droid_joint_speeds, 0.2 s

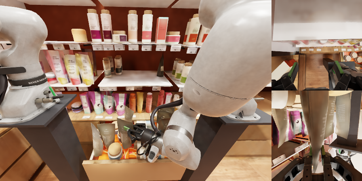R joints 136 72 -10 -115 -104 106 15, -36 29 410, 58 80 -13, -80 59 6, 23. L joints 27 -86 32 -157 15 97 39, 137 683 956, 49 -1 -87, 1 -100 2, 91. Camera -427 -3 851, 89 -3 -46, -2 -100 1

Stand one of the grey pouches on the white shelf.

[0.02, -0.51, 0.08, -0.30, 0.45, -0.03, -0.28, 1.00, 0.00, 0.00, 0.00, 0.00, 0.00, 0.00, 0.00, 0.00]
